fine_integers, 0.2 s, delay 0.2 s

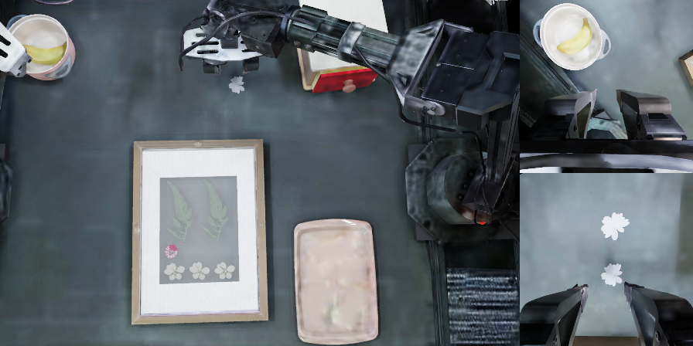R 227 -37 59, 0 0 -100, 4 -100 0, 37. L 187 303 167, 1 -1 -100, -57 -82 0, 24. Camera -79 -55 810, 14 -4 -99, -1 -100 4
22720,-3670,5905,31367,613,10,3732,18694,30300,16684,29939,-9420,123,2411

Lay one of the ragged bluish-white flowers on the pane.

21692,-4191,4256,31424,688,18,4236,18698,30286,16698,29940,-9413,125,2378
